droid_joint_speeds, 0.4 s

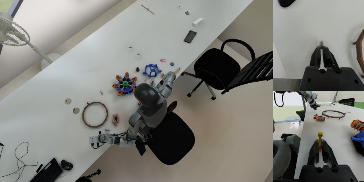R joints -43 -60 100 -10 22 -36 -4, 103 -7 53, 12 95 -28, 99 -13 0, 5. L joints 14 42 45 4 -66 41 25, 135 485 31, 39 60 -70, 84 -55 -1, 6. Camera -76 196 1235, 23 -20 -95, -68 -74 -1

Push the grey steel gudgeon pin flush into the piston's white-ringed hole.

[0.00, 0.00, 0.00, 0.00, 0.00, 0.00, 0.00, 1.00, 0.32, -0.04, -0.20, -0.55, 0.15, -0.09, -0.40, 1.00]
